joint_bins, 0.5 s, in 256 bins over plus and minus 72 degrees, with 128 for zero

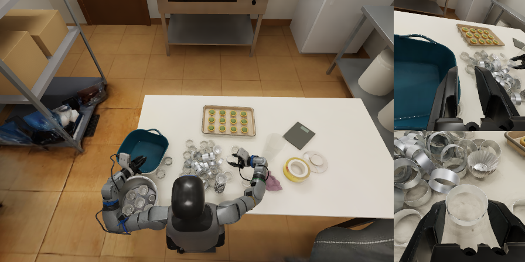R joints -40 -49 12 50 27 -6 82, 332 -216 44, 38 80 -47, 90 -43 -1, 48. L joints 9 76 57 -14 -96 64 -20, 271 233 213, 80 -55 -26, -46 -82 34, 20. Camera -193 -20 1123, 56 -1 -83, -3 -100 -1

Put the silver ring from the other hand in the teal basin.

118 122 134 89 128 167 112 114 126 130 124 129 126 127 129 63
